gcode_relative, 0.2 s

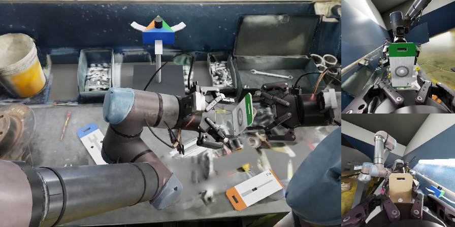R 398 -206 308, 6 98 -17, 94 0 34, 70. L 414 -186 261, 14 -91 -38, -94 0 -34, 88. Camera 5 3 847, 59 -4 -81, -3 -100 3

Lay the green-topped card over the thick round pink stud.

T1 G91 G1 X0.0 Y0.0 Z0.0 A0.0 B0.0 C0.0 S59.8
T2 G91 G1 X0.6 Y-1.2 Z-0.4
